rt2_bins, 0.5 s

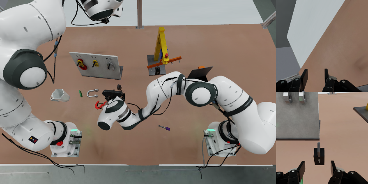R 290 179 51, 79 -9 -61, -11 -99 0, 57. L 704 284 347, 51 50 -70, -51 -49 -71, 38. Camera -53 19 935, 36 1 -93, -1 -100 -1

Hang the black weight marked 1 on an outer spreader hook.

0 145 126 115 128 130 128 92 128 128 128 128 128 128 147
